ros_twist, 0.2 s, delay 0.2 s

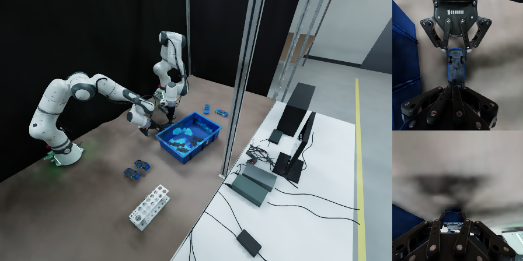R 323 101 24, 16 68 -72, -97 24 1, 49. L 349 181 57, -5 -14 -99, -97 24 1, 0. Camera 1220 -664 1020, -43 61 -67, 82 58 0

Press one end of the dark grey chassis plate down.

right_twist: {linear: {x: 0.000, y: 0.000, z: 0.000}, angular: {x: 0.00, y: 0.00, z: 0.00}}
right_gripper: {position: 0.010}
left_twist: {linear: {x: -0.002, y: 0.000, z: -0.002}, angular: {x: 0.00, y: 0.00, z: 0.00}}
left_gripper: {position: 0.000}
